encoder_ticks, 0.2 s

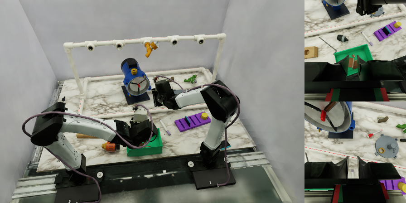R joints 34 90 46 13 20 10, 371 -109 118, 85 18 -49, 22 -97 3, 24. L joints -86 83 48 -20 -55 -52, 151 -5 135, 84 -28 -46, -28 -96 6, 26. Camera -425 22 886, 71 -9 -70, -12 -99 0
2437,3075,2567,2200,2275,2158,24,1071,2987,2595,1826,1425,1457,26

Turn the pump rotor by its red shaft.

2397,3035,2629,1969,2208,2173,24,1119,3021,2583,1971,1365,1491,27
